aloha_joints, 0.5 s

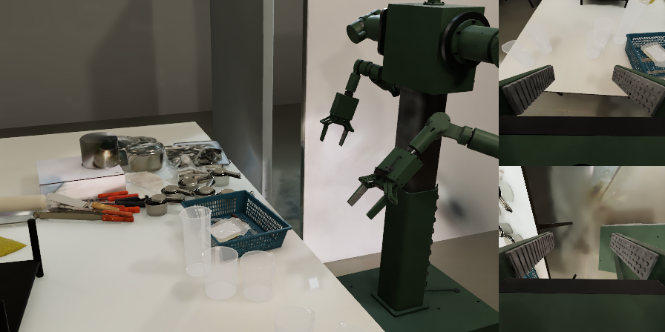R joints 65 -100 45 130 -37 -99 -61, 255 -306 185, 32 -2 -95, -95 6 -32, 85. L joints -82 -66 122 -126 16 70 -43, 584 421 239, 74 2 -68, 1 -100 -1, 85. Torso joints 368. Base. Camera 1358 1557 862, -34 -87 -34, -93 37 0
[-1.429, -1.159, 2.137, -2.198, 0.285, 1.215, -0.749, 1.00, 1.130, -1.748, 0.782, 2.267, -0.650, -1.730, -1.068, 1.00, 0.368, 0.000, 0.000, 0.000]

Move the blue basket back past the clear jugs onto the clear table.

[-1.429, -1.159, 2.137, -2.198, 0.285, 1.215, -0.748, 1.00, 1.130, -1.748, 0.782, 2.267, -0.650, -1.730, -1.069, 1.00, 0.368, 0.021, 0.014, 0.010]
